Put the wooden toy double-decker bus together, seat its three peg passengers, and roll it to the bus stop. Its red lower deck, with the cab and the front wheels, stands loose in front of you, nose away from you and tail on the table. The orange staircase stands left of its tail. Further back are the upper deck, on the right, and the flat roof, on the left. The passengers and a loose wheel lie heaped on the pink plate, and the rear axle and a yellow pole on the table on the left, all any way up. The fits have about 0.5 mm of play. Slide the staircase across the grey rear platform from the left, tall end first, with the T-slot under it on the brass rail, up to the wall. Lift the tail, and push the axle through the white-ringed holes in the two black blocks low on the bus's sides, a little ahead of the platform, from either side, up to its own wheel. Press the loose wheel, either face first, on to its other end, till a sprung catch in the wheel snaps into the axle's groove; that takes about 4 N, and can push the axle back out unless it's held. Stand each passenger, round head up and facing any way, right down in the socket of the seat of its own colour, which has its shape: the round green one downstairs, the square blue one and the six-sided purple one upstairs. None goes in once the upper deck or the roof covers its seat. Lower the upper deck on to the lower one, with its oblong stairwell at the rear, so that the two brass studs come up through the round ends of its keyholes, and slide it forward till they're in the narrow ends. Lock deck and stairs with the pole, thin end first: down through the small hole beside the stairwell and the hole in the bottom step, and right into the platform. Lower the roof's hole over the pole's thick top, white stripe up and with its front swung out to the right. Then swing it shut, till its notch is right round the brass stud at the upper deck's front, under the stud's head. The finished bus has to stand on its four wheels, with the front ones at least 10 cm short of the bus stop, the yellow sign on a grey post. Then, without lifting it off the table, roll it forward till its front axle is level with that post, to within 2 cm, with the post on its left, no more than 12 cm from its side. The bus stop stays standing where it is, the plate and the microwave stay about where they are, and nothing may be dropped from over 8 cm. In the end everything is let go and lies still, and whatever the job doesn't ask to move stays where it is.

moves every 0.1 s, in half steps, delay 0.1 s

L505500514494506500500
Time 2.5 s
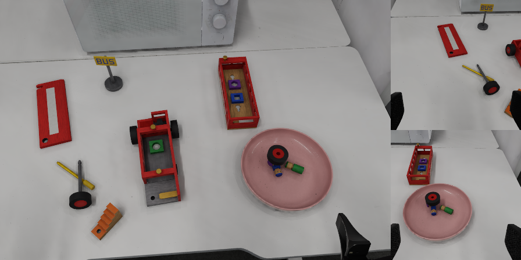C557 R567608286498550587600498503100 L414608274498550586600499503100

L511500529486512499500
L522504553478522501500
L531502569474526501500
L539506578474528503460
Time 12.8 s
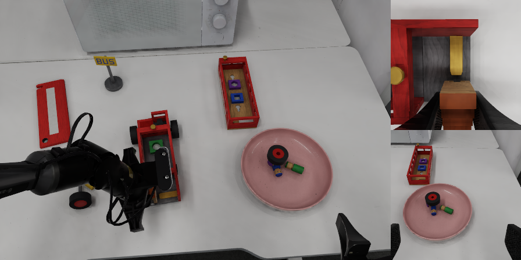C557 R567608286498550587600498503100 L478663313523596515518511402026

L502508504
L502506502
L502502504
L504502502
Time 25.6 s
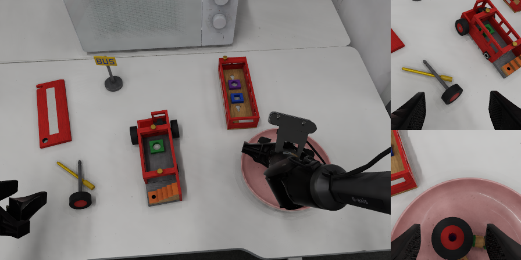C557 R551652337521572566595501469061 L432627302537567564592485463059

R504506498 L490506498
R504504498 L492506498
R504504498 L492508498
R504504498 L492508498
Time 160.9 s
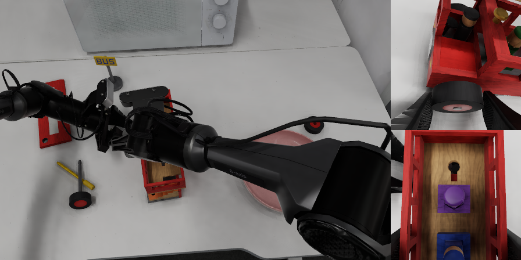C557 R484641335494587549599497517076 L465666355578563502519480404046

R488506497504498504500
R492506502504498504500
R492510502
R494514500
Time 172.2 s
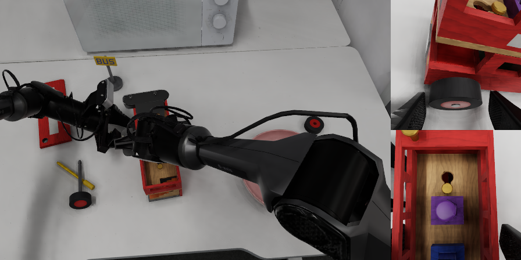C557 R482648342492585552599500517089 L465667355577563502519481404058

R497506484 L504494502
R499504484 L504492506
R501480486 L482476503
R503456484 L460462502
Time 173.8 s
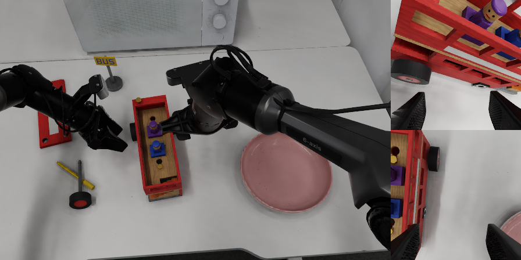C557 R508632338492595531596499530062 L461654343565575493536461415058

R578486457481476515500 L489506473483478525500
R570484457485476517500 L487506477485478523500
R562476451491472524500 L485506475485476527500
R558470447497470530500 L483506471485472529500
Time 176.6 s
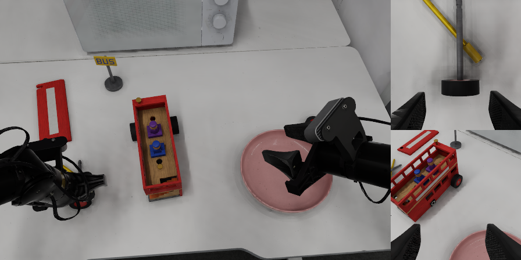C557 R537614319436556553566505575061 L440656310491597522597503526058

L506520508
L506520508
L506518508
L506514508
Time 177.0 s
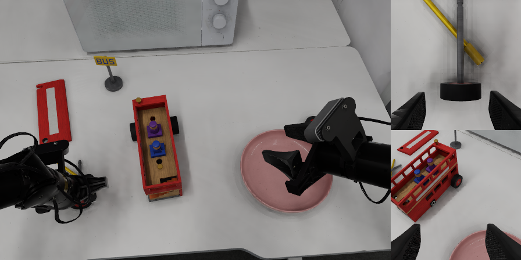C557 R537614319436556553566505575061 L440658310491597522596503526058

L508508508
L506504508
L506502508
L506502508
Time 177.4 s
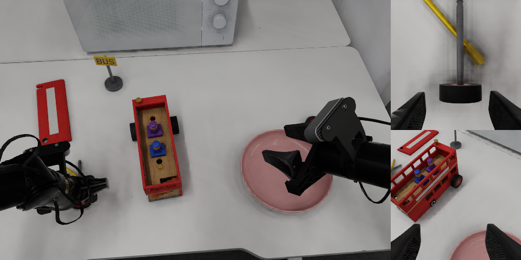C557 R537614319436556553566505575061 L440659310491597523596503526058

L506502508
L504502506
L504502504
hold
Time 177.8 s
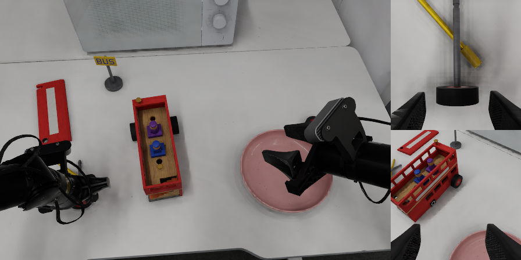C557 R537614319436556553566505575061 L440660311492597524597502526058

hold
hold
hold
L500510498
L500516496
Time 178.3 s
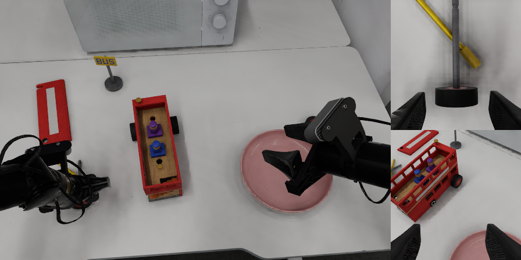C557 R537614319436556553566505575061 L440660311492597524597501526058

L500516496
L500516498
L500516500
L500518500
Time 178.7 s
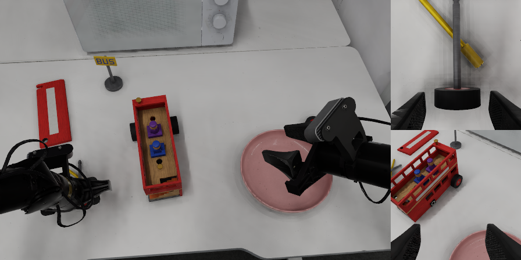C557 R537614319436556553566505575061 L440663311492597524597502526058

L500518500
L500512500
L500506500
L500504500
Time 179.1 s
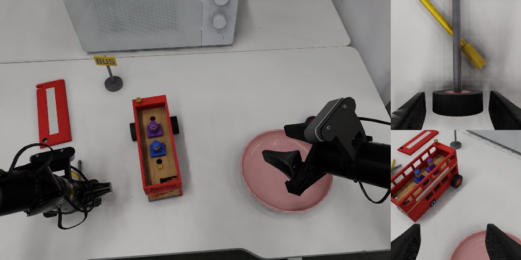C557 R537614319436556553566505575061 L440665311492597524597502526058

hold
hold
hold
hold
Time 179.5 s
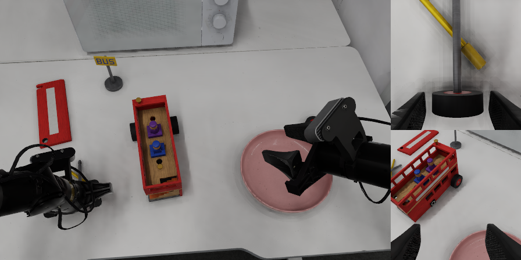C557 R537614319436556553566505575061 L440665311492597524597502526058

L500500500502500500481
L500500500502500500481
L500500500502500500490
L500500500500500500494
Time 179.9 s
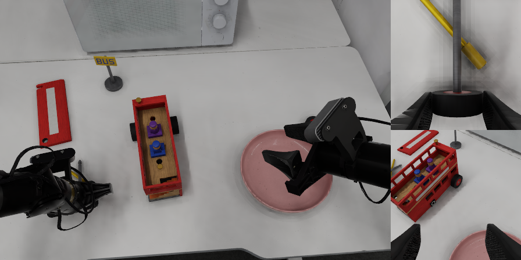C557 R537614319436556553566505575061 L440666311492597525597502526046

L500500500500500498494
L500500500500500498494
L500500500500500498504
hold
hold
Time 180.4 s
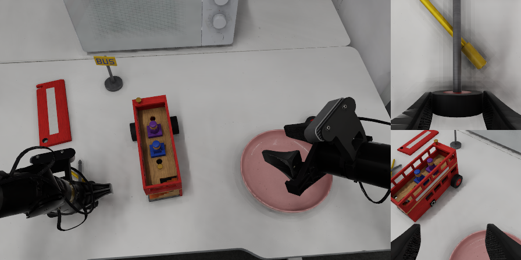C557 R537614319436556553566505575061 L440666311492596525597502525046

hold
hold
L502474502
L502448502500498500500
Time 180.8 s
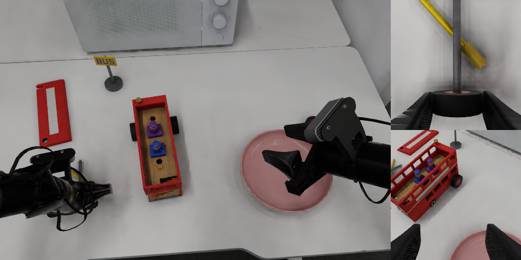C557 R537614319436556553566505575061 L440665311493597525597501525046

L496422502498504504500
L490406504498508508500
L486426501494524510500
L484454495489534512500
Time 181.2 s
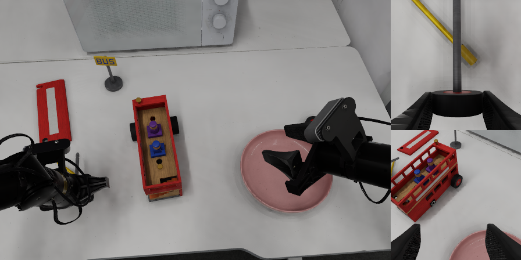C557 R537614319436556553566505575061 L441655311493597525598502521046

L484476493485542511500
L488484493486544509500
L492486496488546507500
L492488494488548505500
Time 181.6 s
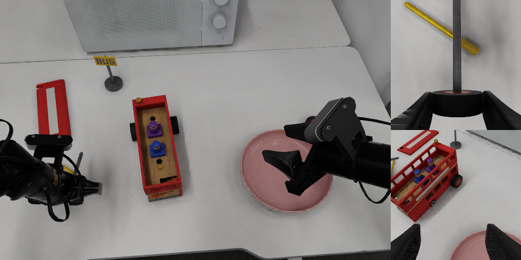C557 R537614319436556553566505575061 L438652309493598519600507498046

L494490496488548505500
L494490496490548504500
L496490496490548502500
L496492496490548502500
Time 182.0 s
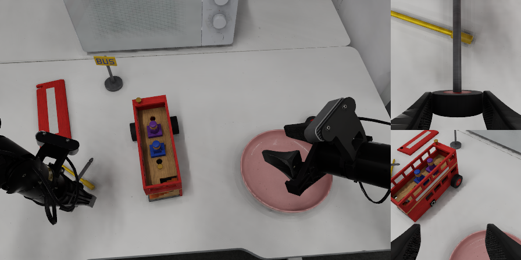C557 R537614319436556553566505575061 L437653308496599514595508470046

L496492496490548500500
L498494496490548500500
L498494496492548498500
L500496496492548498500
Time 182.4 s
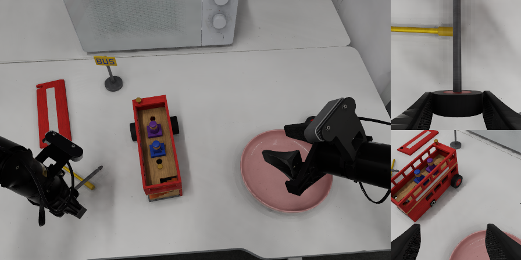C557 R537614319436556553566505575061 L436653307500599510584506445046

L500496496492550498500
L500498496492550496500
L500498496492550494500
L502498496492548494500
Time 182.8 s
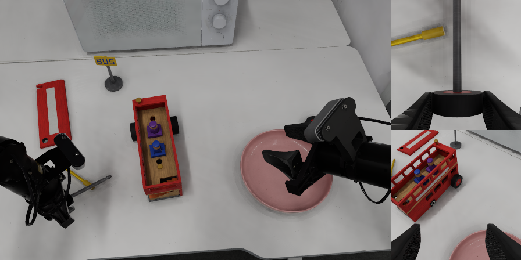C557 R537614319436556553566505575061 L436653306505600506563502422046

L504496496494548494500
L504496496496550492500
L504496498496550490500
L504496498498550490500
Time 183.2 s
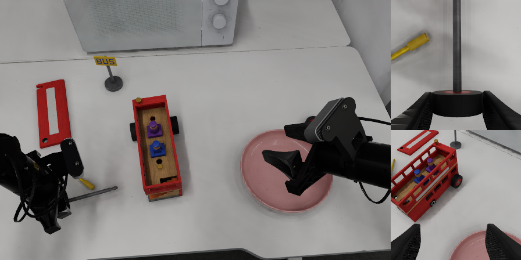C557 R537614319436556553566505575061 L436654306509600503542499409046

L506498496499548488500
L506498496499548488500
L506500496501548488500
L506502496501550488500
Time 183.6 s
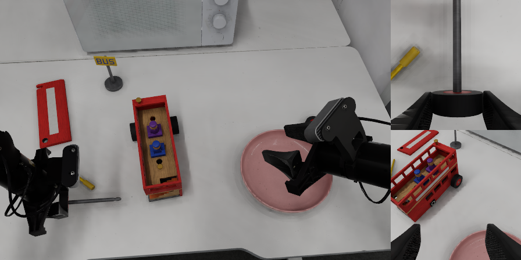C557 R537614319436556553566505575061 L436654306516599501517498401046

L506508498503548486500
L506514498505546486500
L506522498502532490500
L504526496500516494500
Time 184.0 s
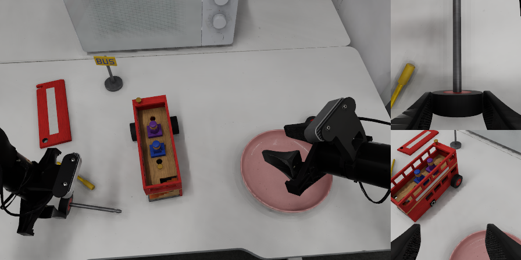C557 R537614319436556553566505575061 L437656306523597499490501400046

L502526496498504498500
L502522496
L502520496
L502518496
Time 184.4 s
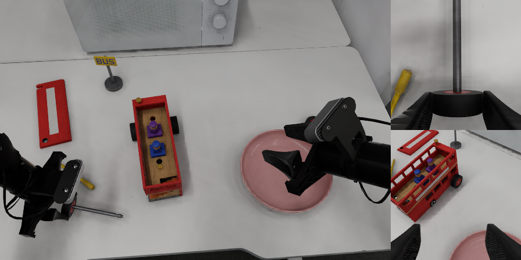C557 R537614319436556553566505575061 L437660306524597500486503401046

L502518494
L502518494
L502512494
L502506494
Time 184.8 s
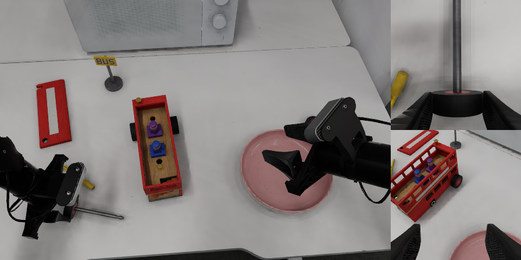C557 R537614319436556553566505575061 L437663306524597499486503401046

L502502496
L502500494
L502500494
L502500494
L502500496
L500500496
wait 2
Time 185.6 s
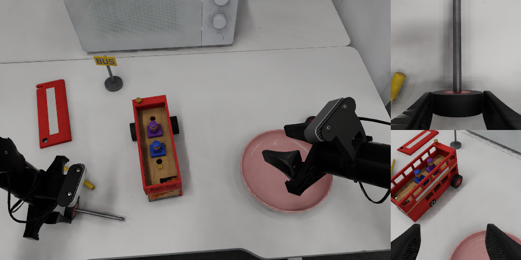C557 R537614319436556553566505575061 L437663306524597498486502401046

hold
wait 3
L500502502
L502506502
L500510502
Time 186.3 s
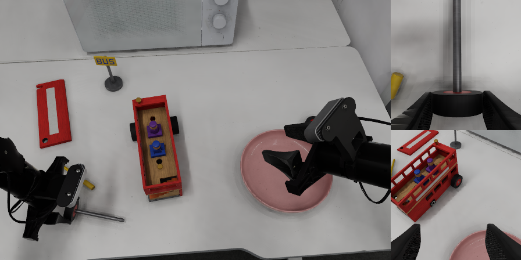C557 R537614319436556553566505575061 L437664305524597498486501401046

L500510502
L500512504502500498500
L500512504
L498510504
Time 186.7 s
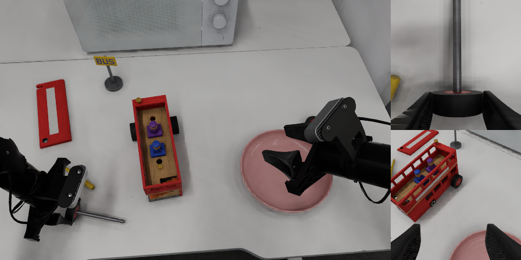C557 R537614319436556553566505575061 L438665305525597497486500401046

L498506502
L496506500
L498504500
L498504500502500502514
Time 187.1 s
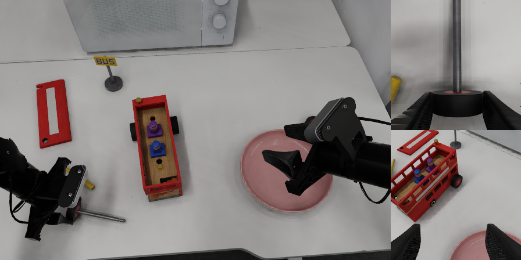C557 R537614319436556553566505575061 L438665306526597497486501401046

L498504500500500502514
L498502498500500500509
hold
hold
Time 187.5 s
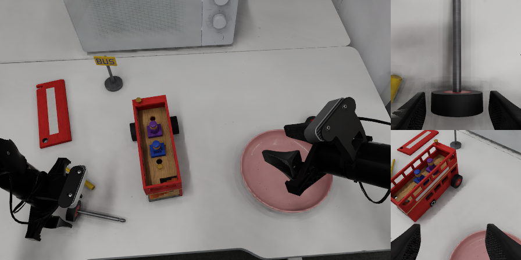C557 R537614319436556553566505575061 L438666306525597497486501401058

hold
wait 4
L504468504
L508436506
L504402504500506506500
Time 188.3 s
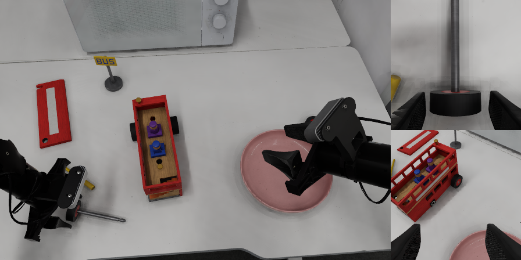C557 R537614319436556553566505575061 L438664305526597498486501401058

L500384504499510512500
L494414506499518524467
L488450507500522534467
L487484517504526540480
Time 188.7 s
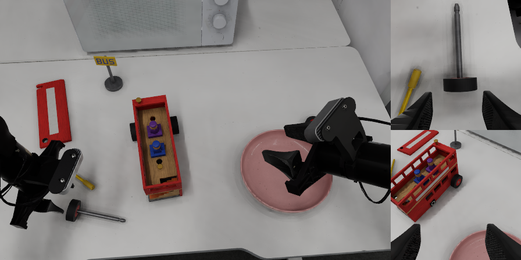C557 R537614319436556553566505575061 L438650307519598497480501402037

L489498526508528542500
L496506536510528540500
L502510542514528539500
L510510548516530537500
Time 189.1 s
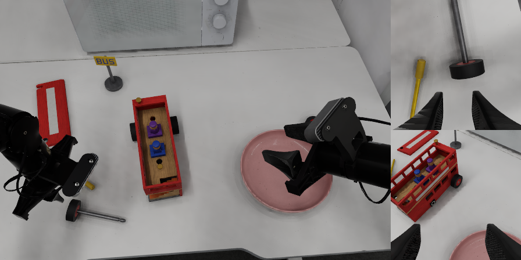C557 R537614319436556553566505575061 L437650311495600500463499407026

L516512553520530537500
L523516557523530531500
L528518555523526525500
L526516547521520519500
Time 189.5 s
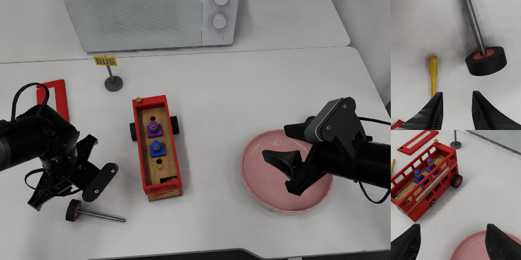C557 R537614319436556553566505575061 L439653316479597509450497413026

L518518535516512511500
L513520523510508504500
L509520516506504502500
L506518510
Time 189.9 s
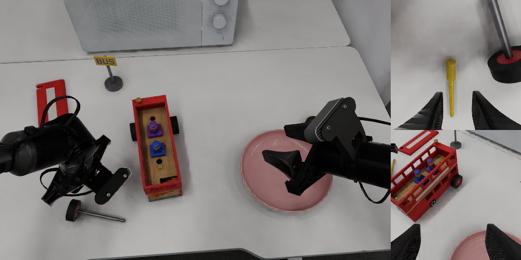C557 R537614319436556553566505575061 L442657321475595516444499417026

L504516508
L504516506
L502518504
L502518504
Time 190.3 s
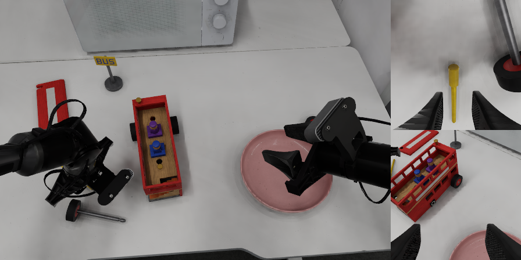C557 R537614319436556553566505575061 L442660321474595516445499417026

L502512502
L502504504
L502500504
L502500504
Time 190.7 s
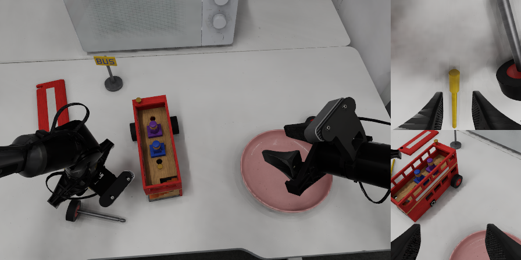C557 R537614319436556553566505575061 L442662321475595517445500417026

L502500504
L502500504
hold
hold
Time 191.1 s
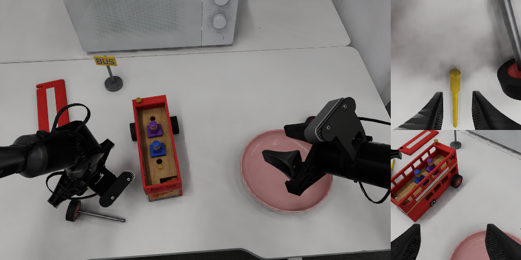C557 R537614319436556553566505575061 L442662322474595517444500417026

hold
hold
hold
L502512500
L502522502
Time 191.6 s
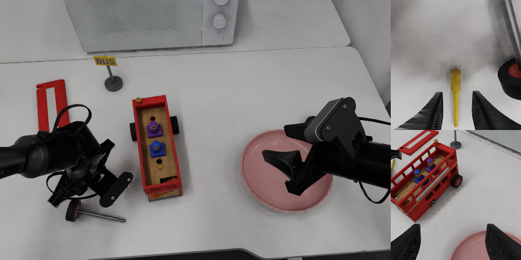C557 R537614319436556553566505575061 L442662322474595518444500417026

L502526502
L500520500
L500516500
L500516498
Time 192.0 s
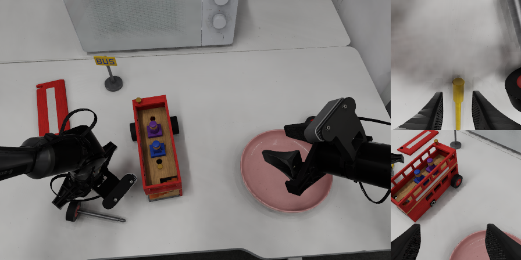C557 R537614319436556553566505575061 L443666322474595518444500417026

L498518498
L498518498
L498512498
L500508500
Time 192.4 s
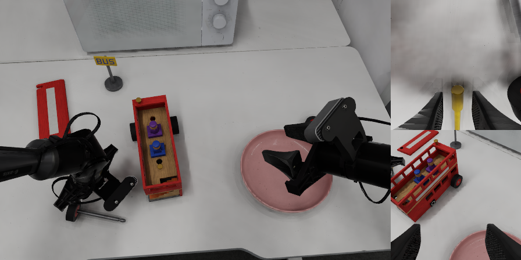C557 R537614319436556553566505575061 L442668322474595518444500417026

L498506500
L498504500
L498504498
hold
